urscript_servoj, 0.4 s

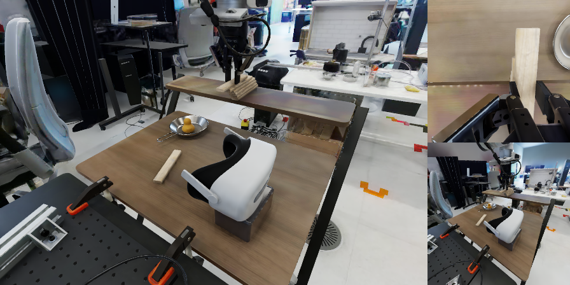R joints 1 41 2 -78 -1 119 0, 732 31 201, 0 0 -100, -5 100 0, 23. Camera 196 -318 404, 65 52 -55, 60 -80 -4
servoj([0.0193, 0.7185, 0.0289, -1.3623, -0.0146, 2.0804, 0.0031])
rq_move(185)

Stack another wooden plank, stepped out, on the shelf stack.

servoj([0.0224, 0.7233, 0.0224, -1.3486, -0.0154, 2.0719, 0.0015])
rq_move(255)
